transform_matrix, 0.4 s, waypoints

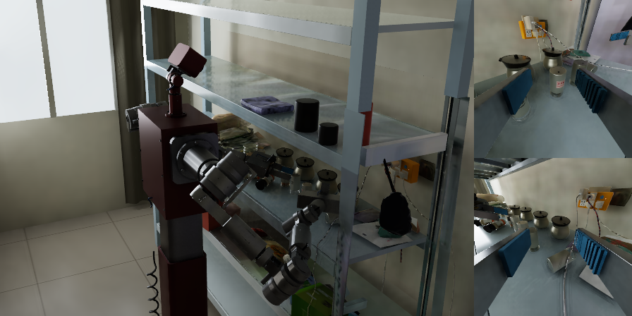R 468 -149 133, 69 70 -20, 71 -70 0, 56. L 470 126 110, 74 -63 -24, -65 -76 1, 56. Base. Camera -497 -1501 863, 39 85 -34, 91 -42 0
right matrix: 0.146 0.710 0.689 0.468 0.143 -0.704 0.695 -0.149 0.979 -0.003 -0.205 0.133; gripper: 0.056
left matrix: 0.189 -0.650 0.736 0.470 -0.146 -0.759 -0.634 0.126 0.971 0.012 -0.239 0.110; gripper: 0.056
base: 0.000 0.000 0.000

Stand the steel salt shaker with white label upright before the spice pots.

right matrix: 0.146 0.710 0.689 0.468 0.144 -0.704 0.695 -0.149 0.979 -0.002 -0.205 0.134
left matrix: 0.147 -0.706 0.693 0.468 -0.161 -0.708 -0.687 0.153 0.976 -0.010 -0.218 0.131
base: 0.000 0.000 0.001
